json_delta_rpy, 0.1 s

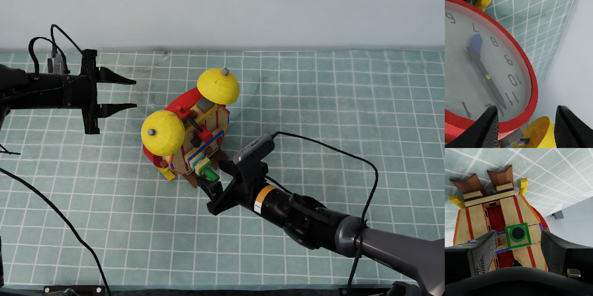R 252 19 133, 52 69 -50, -67 69 26, 53. L 373 177 232, 33 -74 -58, 87 0 49, 35. Camera -7 -3 852, 40 0 -92, 1 -100 0

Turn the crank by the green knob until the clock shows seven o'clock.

{"right": {"position": {"x": -5.3, "y": -6.5, "z": 3.8}, "grip": 0.56}}
